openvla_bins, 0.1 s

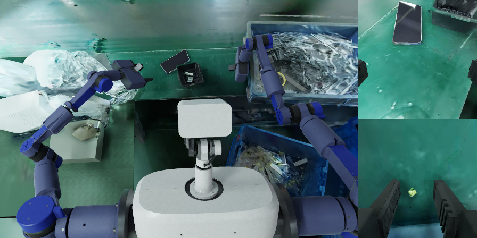R 307 -235 1356, 5 27 96, 7 -96 27, 28. L -160 -222 1251, 63 -20 75, 58 76 -28, 82. Camera 1218, -1 -35 -94

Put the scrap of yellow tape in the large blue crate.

129 127 127 129 129 125 79 128 128 128 128 128 128 255
